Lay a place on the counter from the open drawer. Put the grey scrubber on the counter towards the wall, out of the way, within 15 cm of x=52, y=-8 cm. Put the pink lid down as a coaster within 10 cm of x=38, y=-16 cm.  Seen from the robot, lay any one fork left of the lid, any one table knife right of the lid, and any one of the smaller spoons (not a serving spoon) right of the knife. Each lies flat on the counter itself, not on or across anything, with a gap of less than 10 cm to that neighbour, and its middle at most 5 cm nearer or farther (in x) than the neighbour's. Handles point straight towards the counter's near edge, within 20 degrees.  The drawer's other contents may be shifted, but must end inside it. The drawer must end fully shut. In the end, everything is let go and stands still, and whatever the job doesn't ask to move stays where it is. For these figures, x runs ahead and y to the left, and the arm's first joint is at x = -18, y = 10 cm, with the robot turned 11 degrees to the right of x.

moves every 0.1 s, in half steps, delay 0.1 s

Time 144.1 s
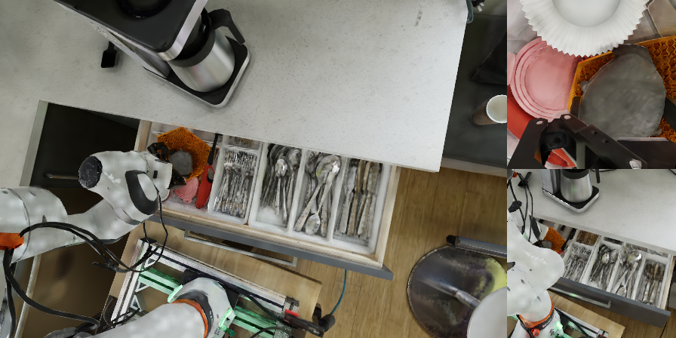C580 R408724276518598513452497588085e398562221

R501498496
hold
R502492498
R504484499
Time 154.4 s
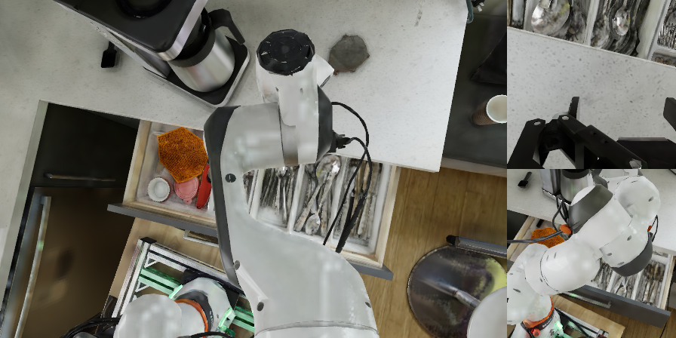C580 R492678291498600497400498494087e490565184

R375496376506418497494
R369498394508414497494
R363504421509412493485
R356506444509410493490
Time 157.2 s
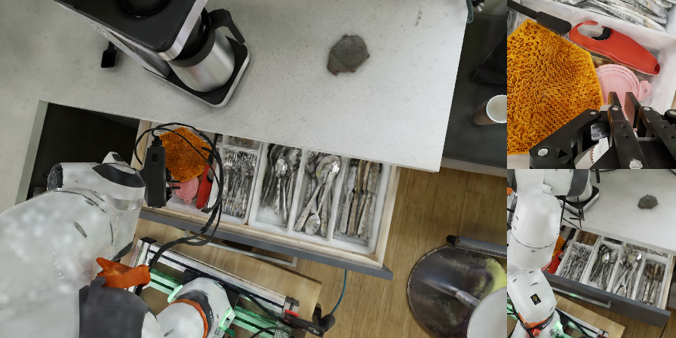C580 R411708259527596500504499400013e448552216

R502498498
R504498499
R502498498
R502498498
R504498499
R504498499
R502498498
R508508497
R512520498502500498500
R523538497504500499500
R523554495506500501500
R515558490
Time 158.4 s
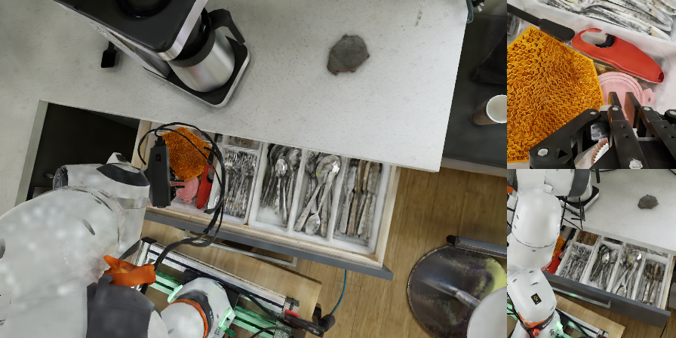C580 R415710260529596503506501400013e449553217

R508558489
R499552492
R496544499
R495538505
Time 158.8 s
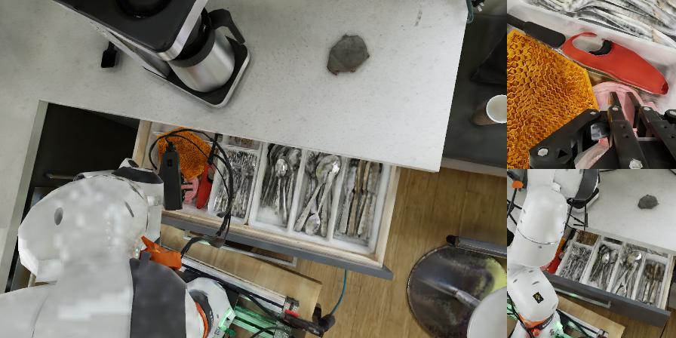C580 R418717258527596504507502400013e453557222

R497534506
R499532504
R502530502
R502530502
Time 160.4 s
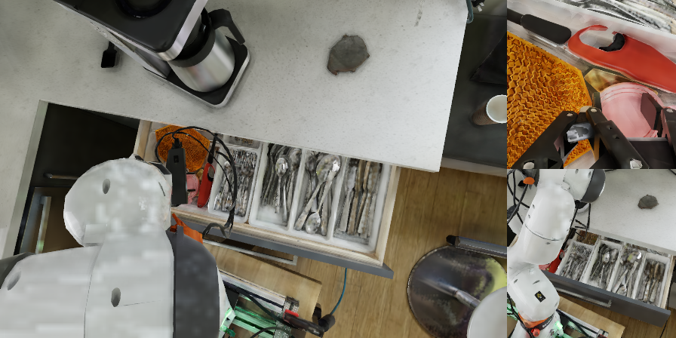C580 R418723262525597505506504400051e457563228

R505524511491504495508
R503524510491502495510
R503522506491502495500
R499514504493502495500
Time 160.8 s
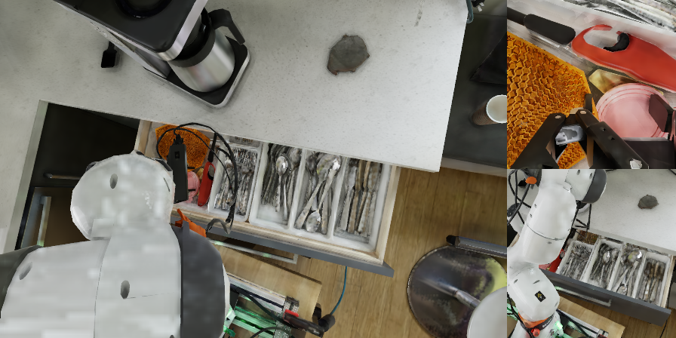C580 R418723264525597504505503400065e458564230

R500506500493502495500
R496496499493502495500
R494488499495502495500
R497484496495506493500
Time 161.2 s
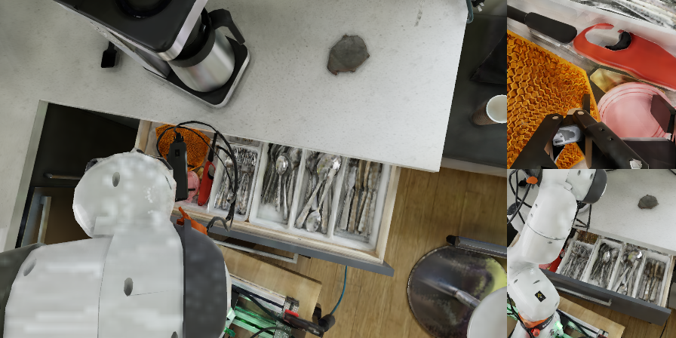C580 R417723265525597503504502400067e458565230

R503484492497510494500
R512488487499514492506
R519492482499518492506
R519496476499522490508
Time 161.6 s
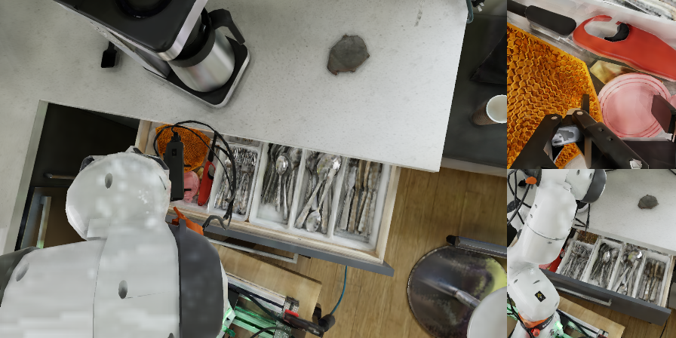C580 R415722265524597501501501400070e457564230

R520498470501526490500e483488494
R520498468501526490506
R522498469501526490500
R522498469501526490506
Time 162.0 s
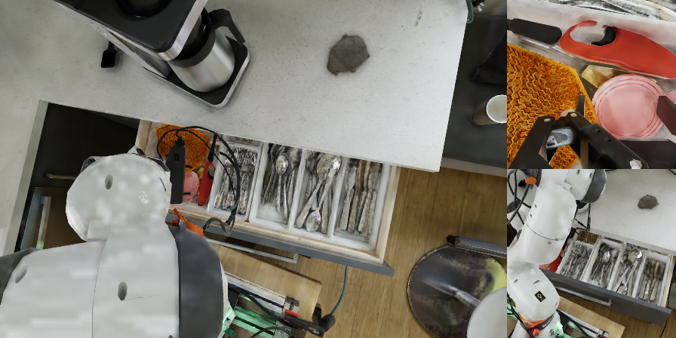C580 R416722263525597500492502400078e457564229

R522498471501526490500
R520500470501526490506
R520500470501526490500
R518500472501524492500
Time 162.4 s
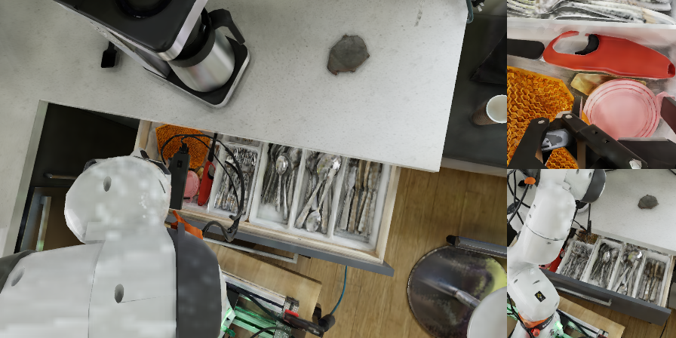C580 R417723260526597498481503402084e457563229

R518498474501520492500
R517498480499516492500
R514496484499512492500
R512496483499508492500
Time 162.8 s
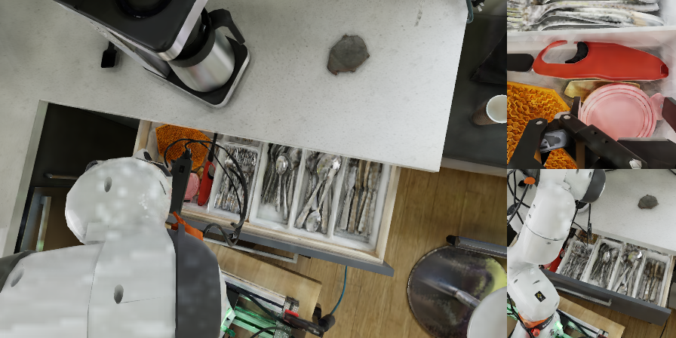C580 R418723258526597497474504403085e457563229

R512498485499506492500
R512498485499506492500
R510498485499504494500
R510498487499502494500
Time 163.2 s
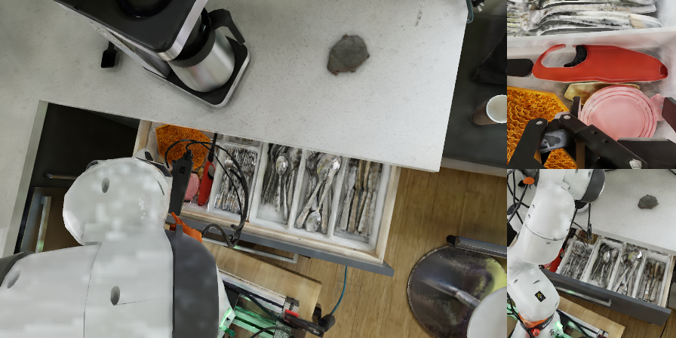C580 R418723258527596496472504404085e456563229

R508498489
R505500493
hold
hold
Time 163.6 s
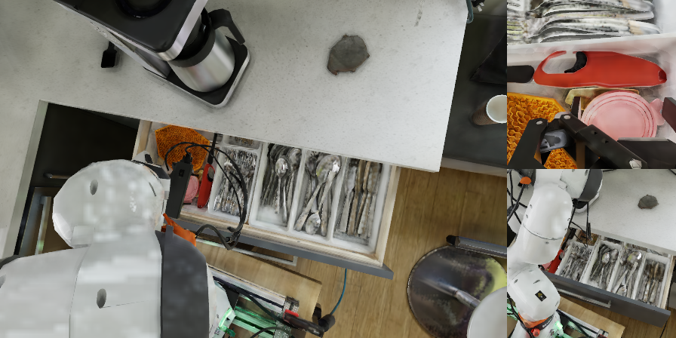C580 R419723256529596496472504404085e455562228

R499500506
R499500508
R497500508
R497500508
R497500508
R497500508
R497500508
R497500506
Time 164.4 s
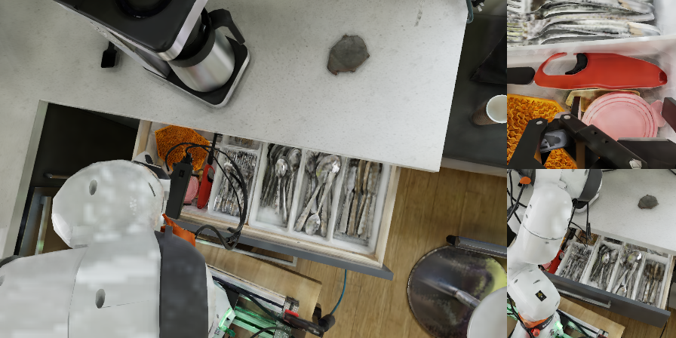C580 R420723256530595496471504404085e455562228

R497500504
hold
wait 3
R498504498491486505500
R501506496483472510500
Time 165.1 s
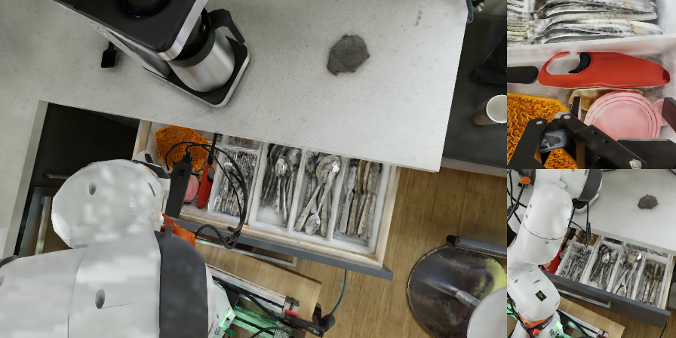C580 R420722256529595496472505404085e455562228

R503510496483476510500
R502516498489484509500
R498522498493494507500
R498526498495496505500
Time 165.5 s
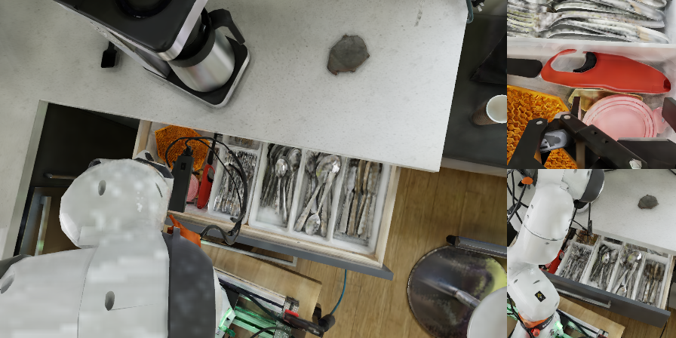C580 R421723257528596493482498402085e456562228

R500530498497498506500
R502532500
R500532502
R496530503
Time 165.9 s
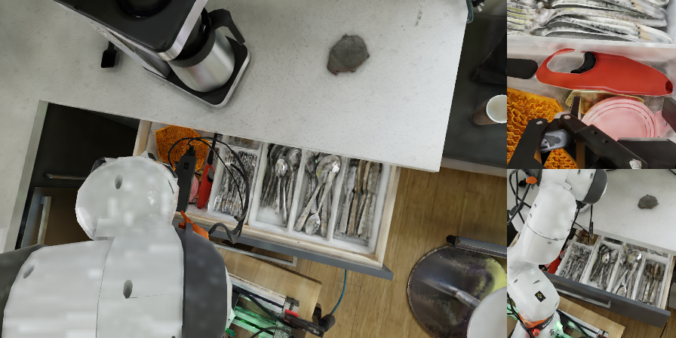C580 R421725256527596492483497402085e458565230

R487524504
R483520504
R481518506
R481516506
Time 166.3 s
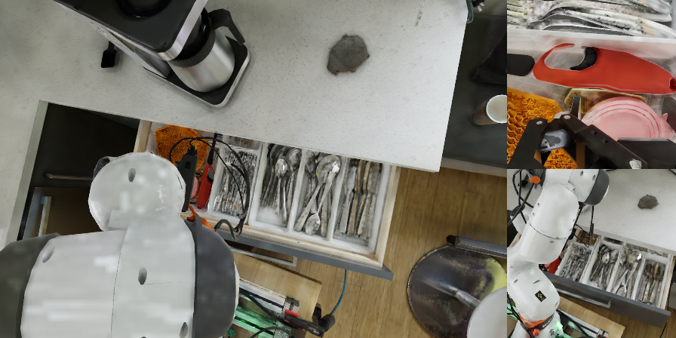C580 R420727256526596491483496402085e459567231

R483516506
R485516506
R491514505
R496514503
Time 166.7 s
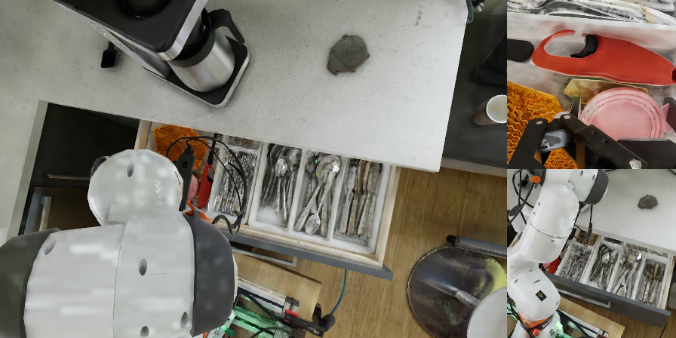C580 R418728257525596492484496401085e459568233

R500512502
R500512502
R500510500
R500510500
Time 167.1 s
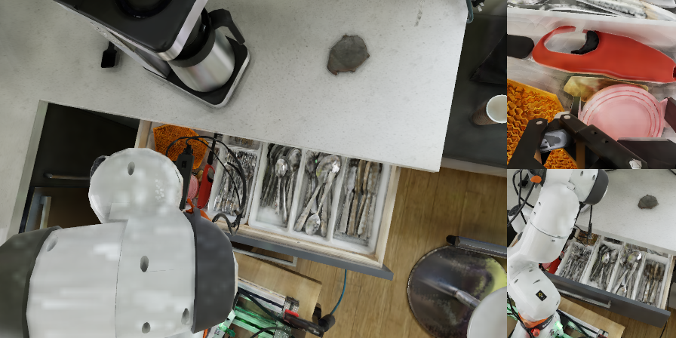C580 R417728257525596492484496401085e459568233

R500510500
R500508500
R500506500
hold
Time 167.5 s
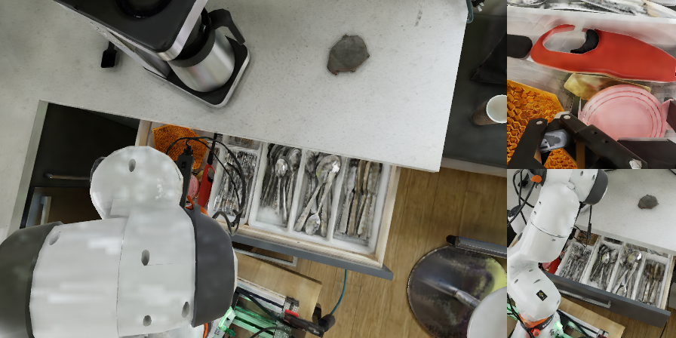C580 R417729257526596492483497401085e459569234

hold
hold
hold
hold
R502498500500500500487
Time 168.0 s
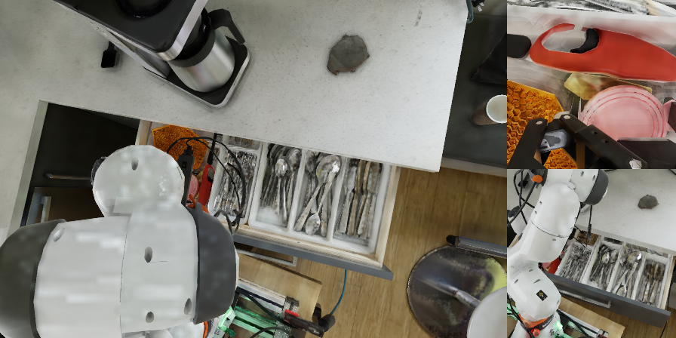C580 R417729257526596492483496402085e459570235

R502498500500500500487
R502498500500500500488
R502498500500500500488
R502498500500500500488
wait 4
R504494499499500494490
R508490497497500490490
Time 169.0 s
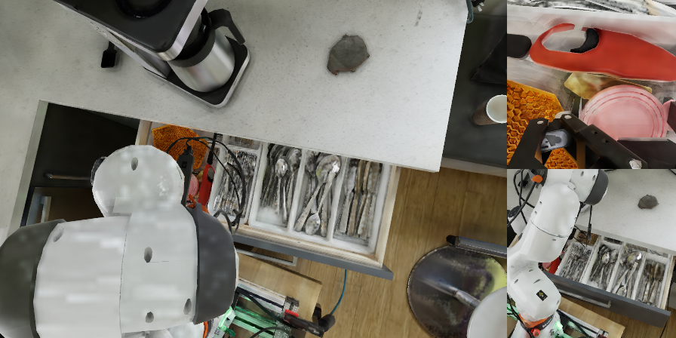C580 R417729257526596492483497401084e459570235

R514484498496500481490
R515480496495500477490
R515476496495500475490
R517472496496500473490
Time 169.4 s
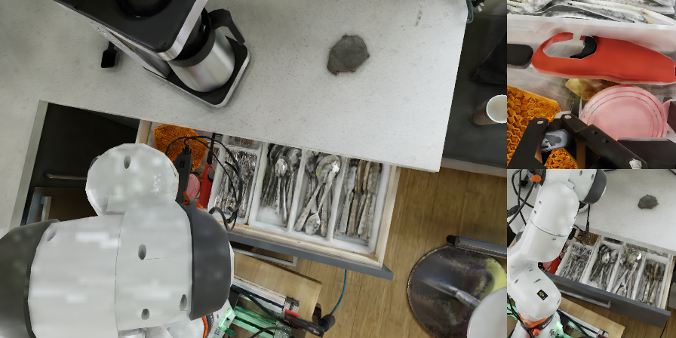C580 R419728257532594491483496402084e457569235

R521470495497500477490
R527468496498500482490
R531466494500500488490
R536464491499502492490
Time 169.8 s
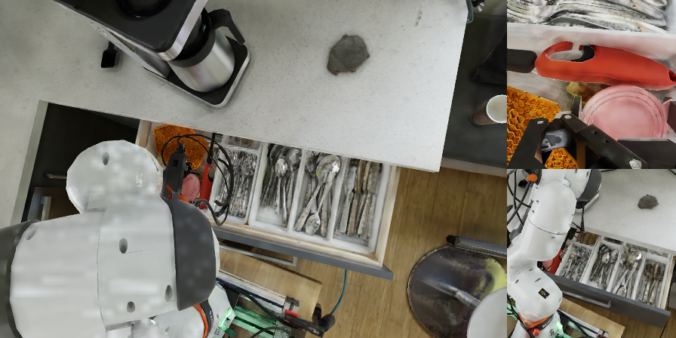C580 R420726257540591490483497401084e454569236

R538456485498500500490
R539450479499500506490
R536436474501498520490
R530428472502498531490
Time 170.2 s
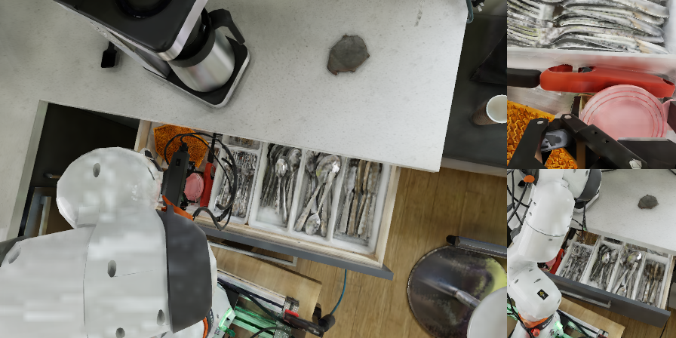C580 R425722257540591490482497402084e454564231

R526432471502498529490
R526442473503496521490
R517460478503496510490
R504474482503496506490
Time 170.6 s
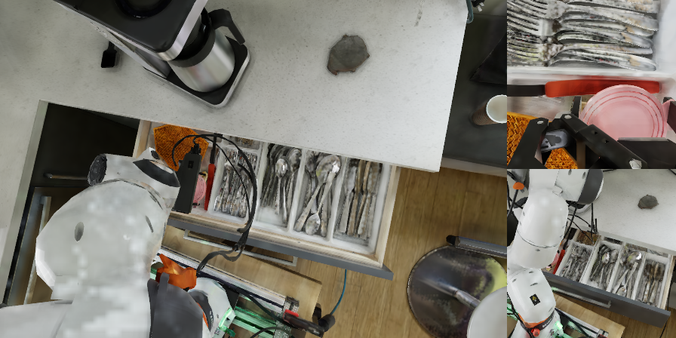C580 R428715255528596491481496402084e456555218

R498484488
R493488491
R495492493
R495492493
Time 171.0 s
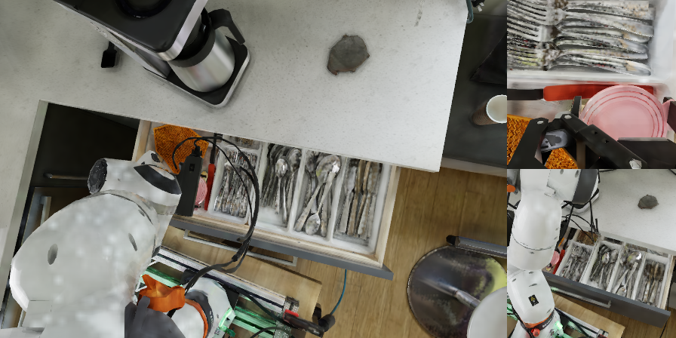C580 R429713254527596492482497402084e453552214

R497492496
R499494496
hold
hold
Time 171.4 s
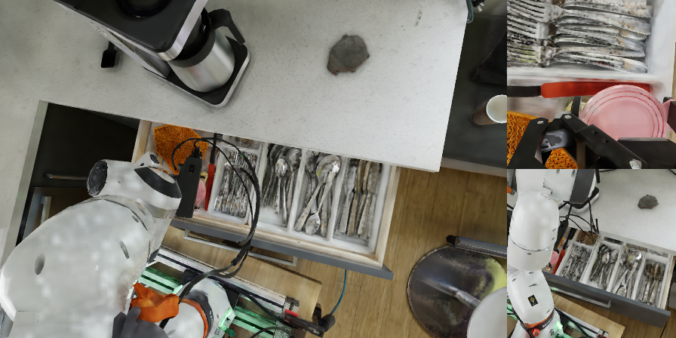C580 R429712253526596492483496402084e452551213

hold
hold
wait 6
R502490502
R506478501
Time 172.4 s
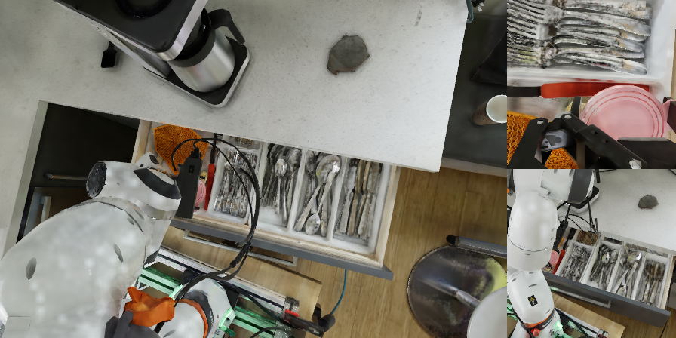C580 R429712253526596492483497401084e450550212

R522442501
R539410497
R580382503506512497490e220448297
R620358510515524496490e233464277
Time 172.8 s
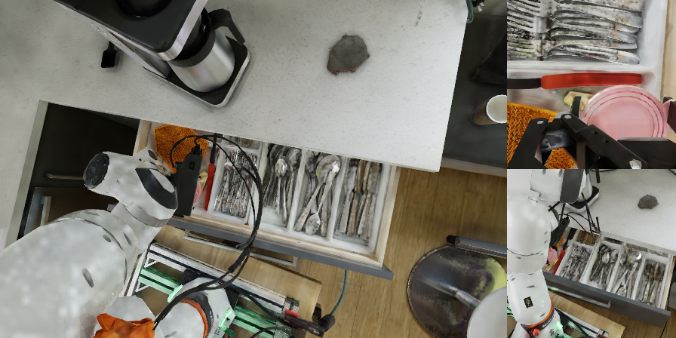C580 R427707253519597487481491402084e444547205

R651346534526544501490e288478292
R669334561537562511490e349488312
R679338576540574519490e420492360
R676358570535578525490e481494419
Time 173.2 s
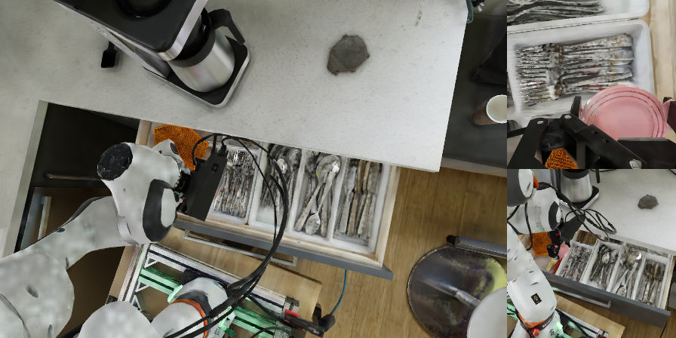C580 R445694256515598488461495408084e422542190

R661404562521570523490
R643446561511564524490
R634482572501556520490
R630504584497552520490
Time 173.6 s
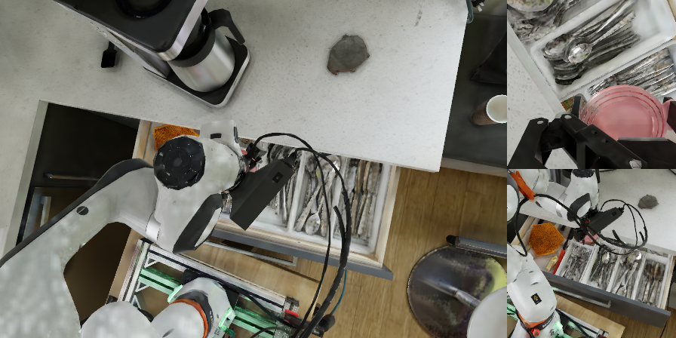C580 R472676266506600503431506428084e422542183

R633520592492548517490
R638528597490546517490
R642532600490546515490
R646534600490546513490
